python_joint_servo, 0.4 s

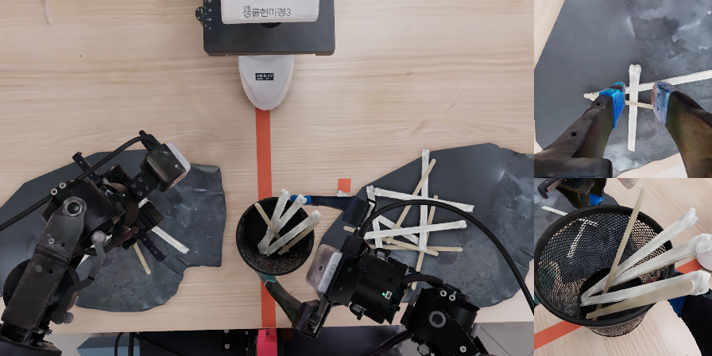R joints -5 35 -31 88 10 31 6, 234 -21 128, 41 82 -40, 89 -45 0, 87. L joints -27 -28 42 69 -31 -27 72, 276 169 41, 1 -2 -100, -79 -62 1, 22. Camera 299 -10 706, 1 0 -100, -4 -100 0
right.servo_j([-0.084, 0.603, -0.547, 1.541, 0.180, 0.549, 0.096])
right.gripper.move(0.087)
left.servo_j([-0.473, -0.491, 0.739, 1.199, -0.542, -0.475, 1.248])
left.gripper.move(0.022)

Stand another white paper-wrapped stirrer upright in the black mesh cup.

right.gripper.move(0.046)
left.servo_j([-0.500, -0.493, 0.793, 1.162, -0.552, -0.455, 1.229])
left.gripper.move(0.023)
